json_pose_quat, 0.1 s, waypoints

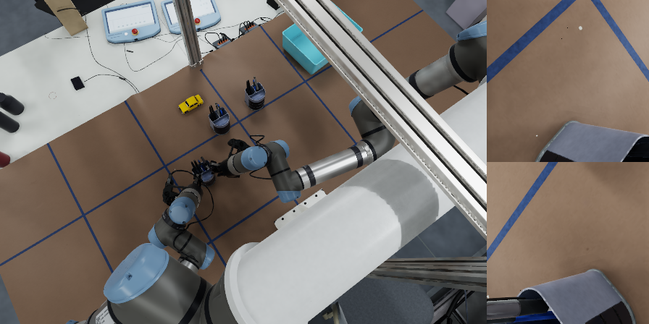R 412 223 120, 34 37 -86, -64 -59 -50, 26. L 410 309 121, 39 -32 -87, 59 -63 50, 26. Camera 61 329 1361, 25 -17 -95, -56 -83 0
{"right": {"position": [0.412, 0.223, 0.120], "rotation": [0.247, -0.886, 0.382, -0.083], "gripper": 0.026}, "left": {"position": [0.410, 0.309, 0.121], "rotation": [0.228, 0.895, 0.364, 0.124], "gripper": 0.026}}

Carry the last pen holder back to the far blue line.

{"right": {"position": [0.417, 0.226, 0.113], "rotation": [0.242, -0.888, 0.382, -0.087], "gripper": 0.027}, "left": {"position": [0.415, 0.306, 0.114], "rotation": [0.228, 0.894, 0.364, 0.123]}}
